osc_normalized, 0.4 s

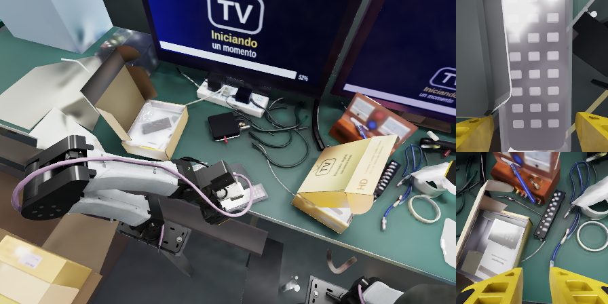R 273 -363 302, 62 17 -77, 5 -98 -17, 20. L 136 127 19, 21 -24 -95, -74 -67 1, 63. Camera -123 -3 750, 52 20 -83, 35 -94 0

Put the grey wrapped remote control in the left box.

[0.000, 0.000, 0.000, 0.000, 0.000, 0.000, 0.58, 0.003, -0.003, 0.003, 0.000, 0.000, 0.000, -0.35]
